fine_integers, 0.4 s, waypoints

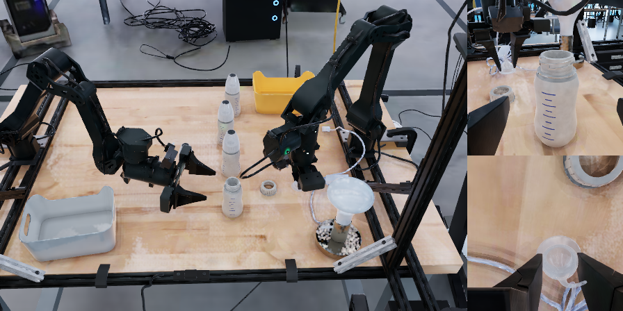R -134 -268 38, 0 -2 -100, 98 22 0, 23. L -180 -37 83, -23 -97 -11, -97 24 0, 75. Camera -873 -73 813, 74 -3 -68, -3 -100 1
-13438,-26761,3843,19591,24384,-217,2340,-18014,-3746,8314,10994,-13994,9881,7484

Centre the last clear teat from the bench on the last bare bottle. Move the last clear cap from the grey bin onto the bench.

-13444,-26751,3843,19610,24372,-229,1490,-19098,-9577,5988,11007,-13923,9786,6619
